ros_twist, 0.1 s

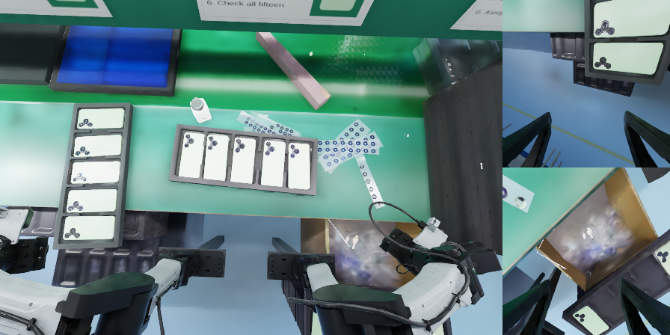R 72 -430 89, 6 -18 -98, -64 -76 10, 76. L 49 515 216, 1 39 -92, 7 -92 -39, 82. Camera 149 -7 780, 20 0 -98, 4 -100 0

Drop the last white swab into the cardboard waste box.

right_twist: {linear: {x: 0.000, y: -0.003, z: 0.004}, angular: {x: 0.00, y: 0.00, z: 0.00}}
right_gripper: {position: 0.076}
left_twist: {linear: {x: 0.000, y: 0.000, z: 0.000}, angular: {x: 0.00, y: 0.00, z: 0.00}}
left_gripper: {position: 0.082}
